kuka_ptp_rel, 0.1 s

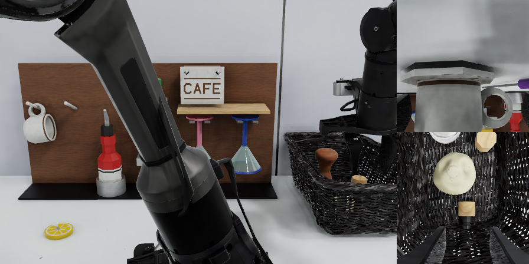R joints 10 110 -83 -11 53 20, 430 -260 122, 25 -8 -96, -8 -99 6, 41. L joints -71 126 -54 89 54 30, 286 26 31, 82 7 -57, -8 100 1, 99. Camera -185 29 355, 96 -2 -28, -2 -100 0

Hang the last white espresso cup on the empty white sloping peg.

R: GRIP(41.6)
L: PTP_REL {A1 -0.10, A2 0.07, A3 -0.10, A4 0.06, A5 0.10, A6 -0.06}
L: GRIP(67.2)
